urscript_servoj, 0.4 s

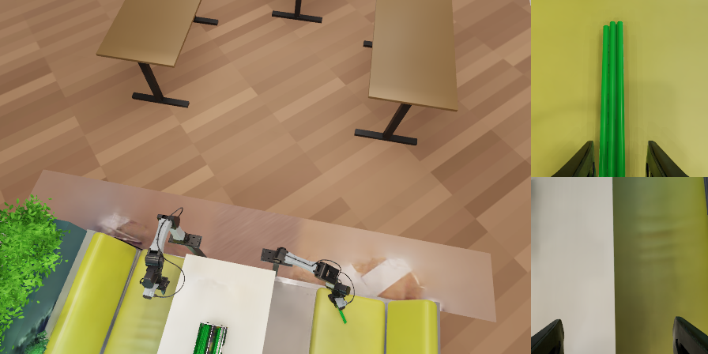R joints 5 84 95 -67 2 4, 356 -289 569, 57 0 -82, 0 -100 0, 68. L joints 77 166 85 23 30 36, 189 771 41, 58 34 -74, 53 -85 3, 34. Camera 407 311 2421, -41 -8 -91, -19 98 0
servoj([0.0795, 1.4595, 1.6664, -1.1731, 0.0424, 0.0690]) # right
rq_move(78) # right
servoj([1.3513, 2.9002, 1.4863, 0.4021, 0.5168, 0.6232]) # left
rq_move(168) # left

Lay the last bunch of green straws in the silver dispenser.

servoj([1.3431, 3.0718, 1.6392, 0.5409, 0.5599, 0.5698]) # left
rq_move(176) # left
